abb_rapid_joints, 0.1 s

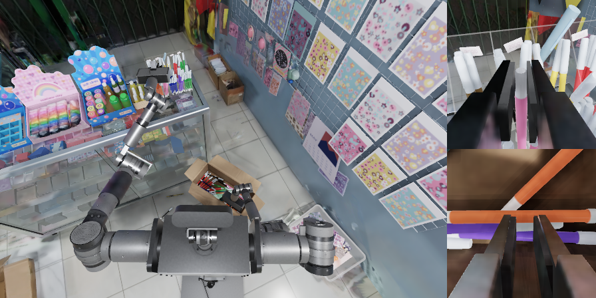R joints 117 -103 -94 -36 -7 69 46, 349 -130 -549, -7 5 -100, -55 -83 0, 10. L joints -153 -94 124 -62 14 60 -44, 891 302 206, 95 8 -31, 9 -100 2, 6. Camera -100 -39 1101, 48 -2 -88, 1 -100 2
T_ROB_R: MoveAbsJ [117.4,-102.6,-93.9,-36.1,-6.5,68.6,46.0], vmax, fine, tool0;
T_ROB_R: g_MoveTo 9.8;
T_ROB_L: MoveAbsJ [-153.0,-94.1,124.5,-61.6,14.4,59.8,-44.0], vmax, fine, tool0;
T_ROB_L: g_MoveTo 6.2;

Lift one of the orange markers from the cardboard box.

T_ROB_R: MoveAbsJ [118.6,-101.9,-96.6,-33.9,-3.9,67.6,47.5], vmax, fine, tool0;
T_ROB_R: g_MoveTo 7.8;
T_ROB_L: MoveAbsJ [-151.9,-94.1,124.2,-60.3,14.1,58.6,-44.2], vmax, fine, tool0;
T_ROB_L: g_MoveTo 2.2;
